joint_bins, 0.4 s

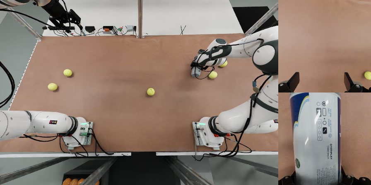R joints -2 24 1 -131 1 155 18, 529 -532 20, 0 0 -100, -32 -95 0, 76. L joints -4 -9 -5 -106 -12 103 -6, 525 400 465, 9 -21 -97, -1 -98 21, 89. Camera -52 15 936, 35 1 -94, 0 -100 -1

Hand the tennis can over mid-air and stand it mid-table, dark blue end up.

131 100 129 119 125 113 123 104 121 118 126 105 102 144 129 255
